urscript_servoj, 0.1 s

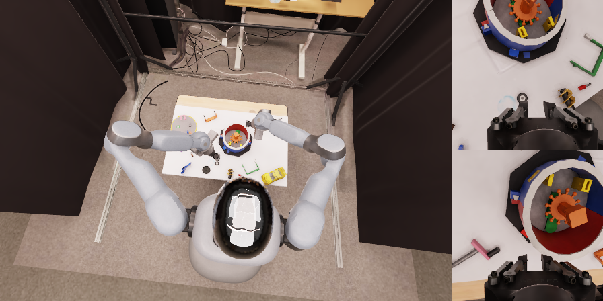R joints 19 65 -80 75 -41 21 -38, 599 -55 122, 33 18 -93, -4 98 18, 22. L joints -34 -46 103 -107 -124 31 -22, 366 118 120, 2 -25 -97, -50 -84 21, 26. Camera -1 42 1400, 31 2 -95, 10 -99 1
servoj([0.3327, 1.1265, -1.4029, 1.3042, -0.7133, 0.3619, -0.6576]) # right
rq_move(200) # right
servoj([-0.5982, -0.8074, 1.7980, -1.8744, -2.1624, 0.5377, -0.3850]) # left
rq_move(191) # left

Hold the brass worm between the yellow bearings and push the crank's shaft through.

servoj([0.3097, 1.1272, -1.3569, 1.2898, -0.5947, 0.2780, -0.7454]) # right
rq_move(202) # right
servoj([-0.5510, -0.9111, 1.7625, -1.8611, -2.4192, 0.4874, -0.5530]) # left
rq_move(188) # left
